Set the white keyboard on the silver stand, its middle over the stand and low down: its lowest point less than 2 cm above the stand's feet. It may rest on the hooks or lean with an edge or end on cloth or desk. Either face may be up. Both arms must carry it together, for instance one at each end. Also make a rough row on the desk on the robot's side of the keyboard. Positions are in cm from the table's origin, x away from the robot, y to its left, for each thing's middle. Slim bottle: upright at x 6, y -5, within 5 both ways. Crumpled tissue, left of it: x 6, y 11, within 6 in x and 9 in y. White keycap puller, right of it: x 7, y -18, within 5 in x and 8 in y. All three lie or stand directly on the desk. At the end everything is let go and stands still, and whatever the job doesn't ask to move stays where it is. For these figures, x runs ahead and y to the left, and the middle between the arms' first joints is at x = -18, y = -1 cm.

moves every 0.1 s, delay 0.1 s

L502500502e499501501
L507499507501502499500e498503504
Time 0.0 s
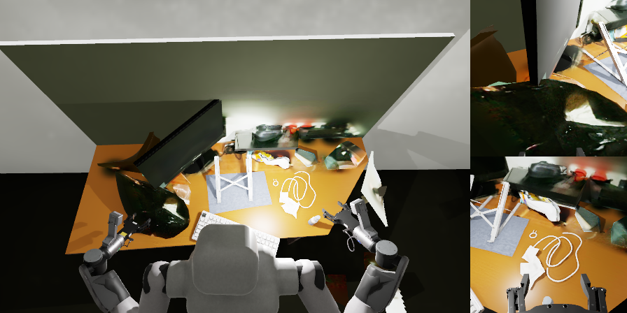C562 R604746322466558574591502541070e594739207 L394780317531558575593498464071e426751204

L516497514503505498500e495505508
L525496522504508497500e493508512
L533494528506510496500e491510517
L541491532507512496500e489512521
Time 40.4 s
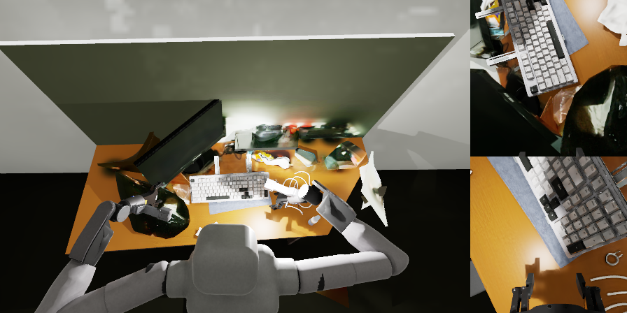C562 R550780338463591518541499591058e627707267 L420756339530580553478559423070e379695225

R507495501e501496494
R502499500
hold
hold
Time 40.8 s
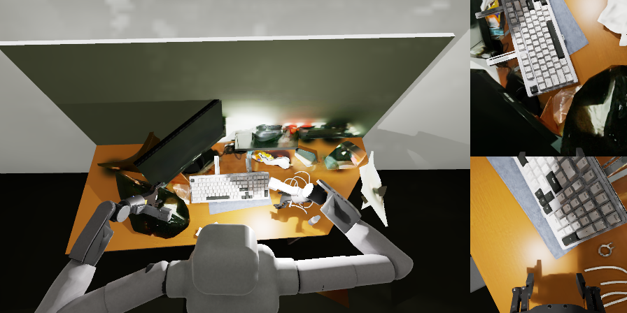C562 R554778339464591518541498591058e627705265 L420756339530580553478559423070e379695225

hold
R501502505e500502503
R504508518500501500500e498508511
R508517534500502501500e495516522
R510526545500503501500e491522531
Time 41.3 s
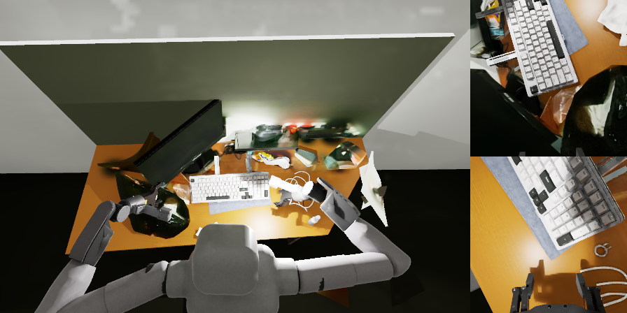C562 R555780342464592519542498591058e627706267 L420756339530580553478559423070e379695225

R511535549498504500500e487525538
R509541547497503499500e483527541
R507541543497502497500e480525540
R504538535497501497500e479522535
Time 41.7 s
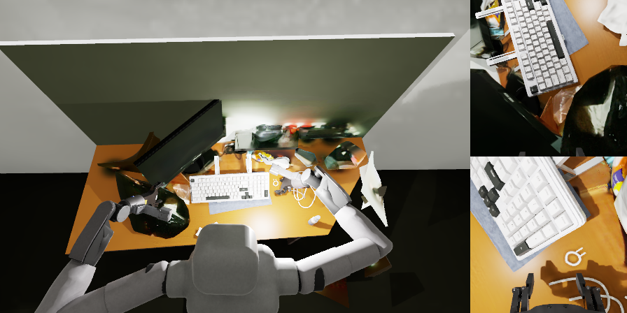C562 R560794363466592519546499589058e621716281 L420756339530580553478559423070e379695225

R501530526497501498500e482517527
R501520515e488510517
R500508506e494504508
R500502502
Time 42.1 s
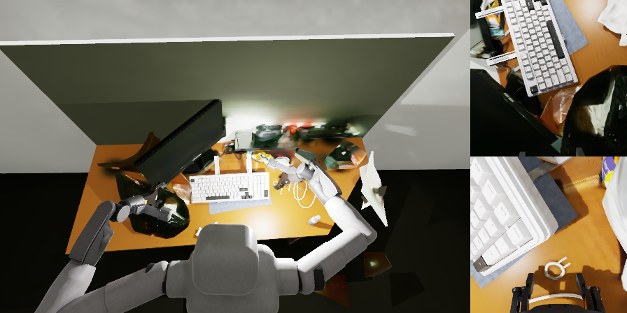C562 R561805371469594516547500588058e615722291 L420756339530580553478559423070e379695225

hold
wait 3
R499502501
R498504501
R497505500
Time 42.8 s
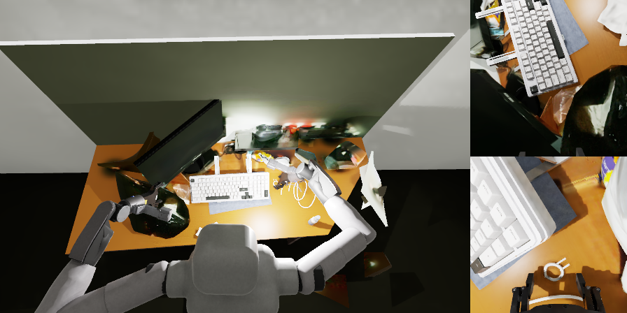C562 R560805372469594516547500588058e614723291 L420756339530580553478559423070e379695225

R498505500
R498505500
R498505500
R498505499
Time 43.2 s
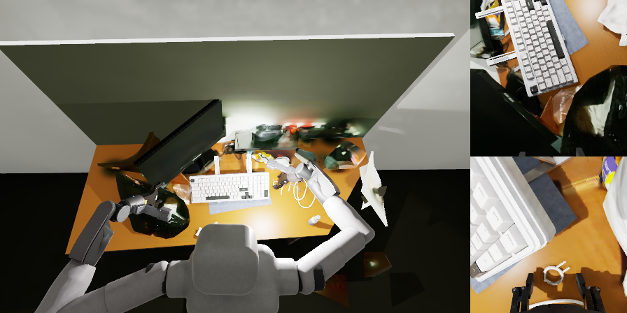C562 R559807372469594517547500588058e614723292 L420756339530580553478559423070e379695225

R499505499
R499505499
R499505499
R499504499
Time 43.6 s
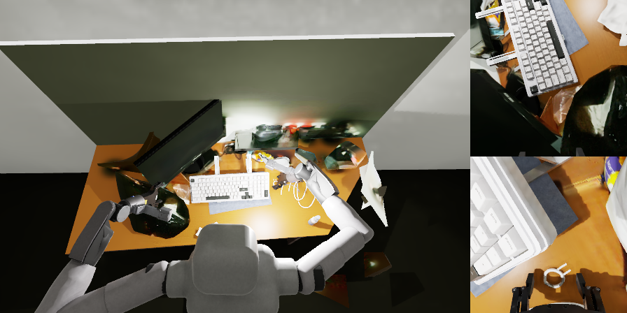C562 R559808373469594517547500588058e613724292 L420756339530580553478559423070e379695225

R499504499
R498504499
R498505499
R499505499
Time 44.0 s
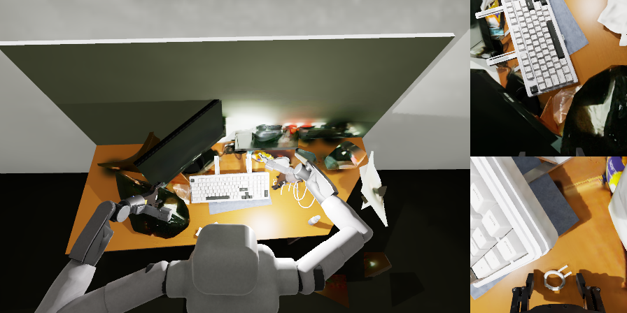C562 R558809373469594517547500588058e613725292 L420756339530580553478559423070e379695225

R499505499
R499504499
R499503499
R500502499
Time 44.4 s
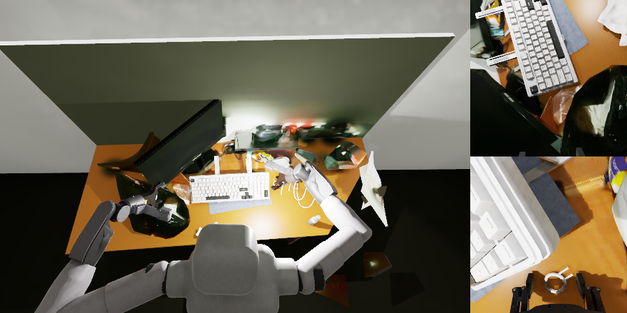C562 R558810373469594516547500588058e613725293 L420756339530580553478559423070e379695225

R500502499
R500502499
R500502499
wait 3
R500500500500500499492
R500500500500500499492
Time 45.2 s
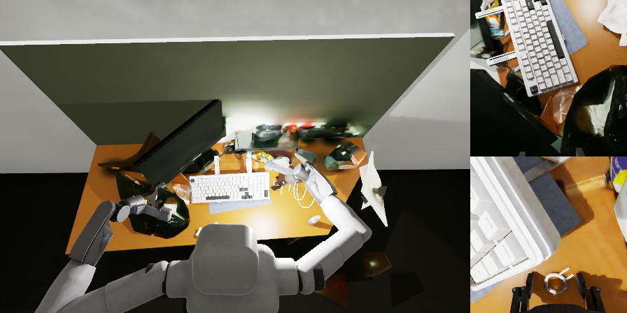C562 R558811372469594516547500588057e612725293 L420756339530580553478559423070e379695225

R499499500500499500484
R499498500500499500484
R499498500500500500484
R500499500500500500484
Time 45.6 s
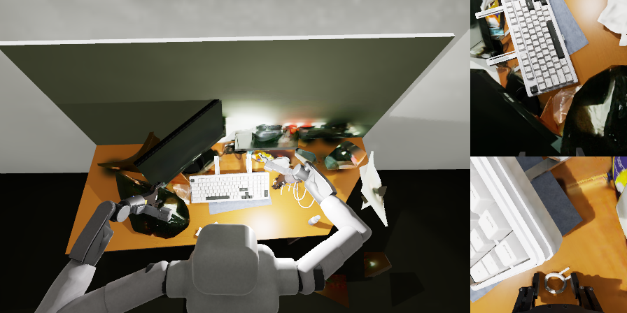C562 R558811372470594516546500589042e612725293 L420756339530580553478559423070e379695225

R499499500500500500492
R499499500500500500492
R502494499500500500492
R505489498
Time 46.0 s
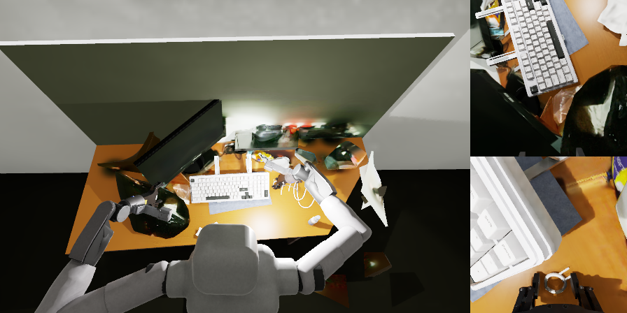C562 R558811372470594516546500589042e613725293 L420756339530580553478559423070e379695225

R508485499
R509484499
R508484499
R508485499
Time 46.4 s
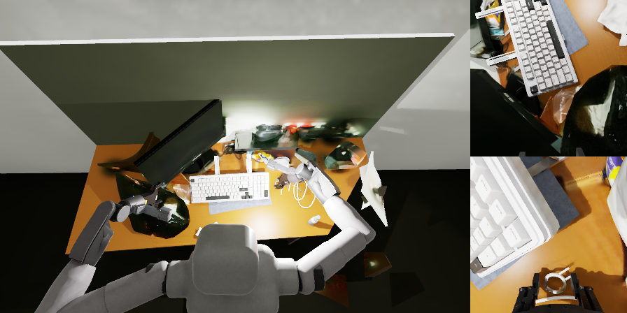C562 R561806371470594515546500589042e614723291 L420756339530580553478559423070e379695225

R508485499
R508485499
R505490500
R502495501
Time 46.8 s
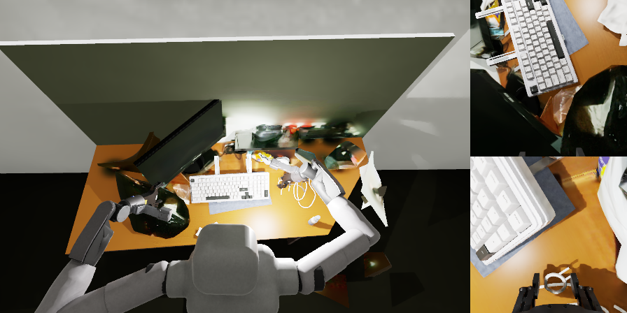C562 R564802370470594516546500589042e616720289 L420756339530580553478559423070e379695225

R500497500
R500497500
R500498501
hold
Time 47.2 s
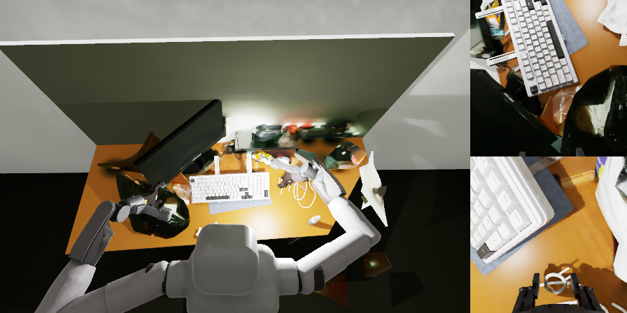C562 R564801370470594516546500589042e617720289 L420756339530580553478559423070e379695225

hold
R498501495500499500490e501500498
R492506480500494499490e504501491
R484513459500488498490e508501483
R476517440499483499490e510501476
R471516427498480499490e511499472
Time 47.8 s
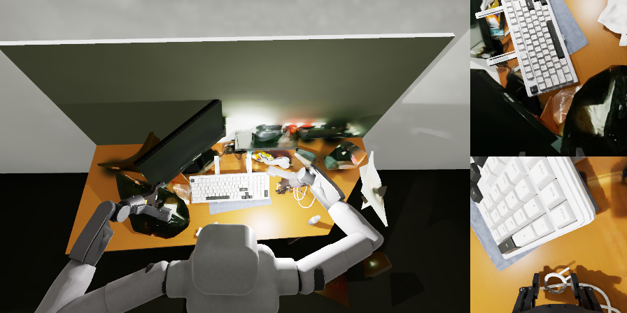C562 R560804360470595513536498593042e619720284 L420756339530580553478559423070e379695225

R468512419498479500490e511495471
R467506418499479501490e511492472
R471500425499481502490e509491475
R476496439498485503490e506491481
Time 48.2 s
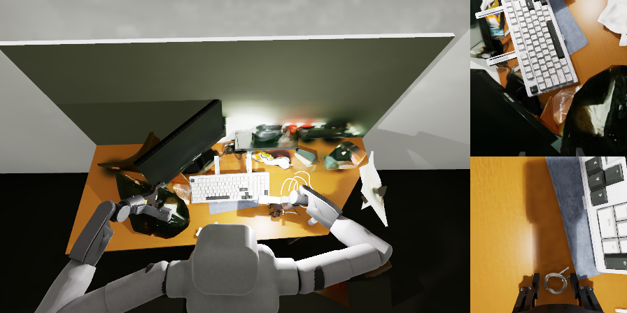C562 R548807330468595504507499600042e623718274 L420756339530580553478559423070e379695225

R485497461499491502490e504494488
R494499483500497500490e502497495
R499499495
hold
